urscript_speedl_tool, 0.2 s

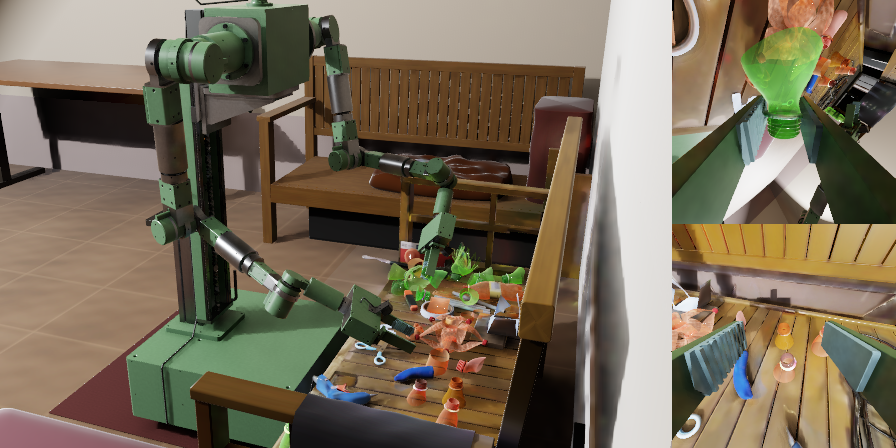R 157 756 1342, 88 48 -6, -7 1 -100, 68. L 247 759 1698, -25 71 -65, 23 -61 -76, 29. Base. Camera 916, 0 34 94, 100 0 0

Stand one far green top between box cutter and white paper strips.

speedl(in_tool([0.000, 0.000, 0.000, 0.00, 0.00, 0.00]), a=5) # right
rq_move(53) # right
speedl(in_tool([-0.195, 0.136, 0.136, -1.26, -0.49, -0.81]), a=5) # left
rq_move(183) # left
set_base([0.000, 0.000, 0.00])
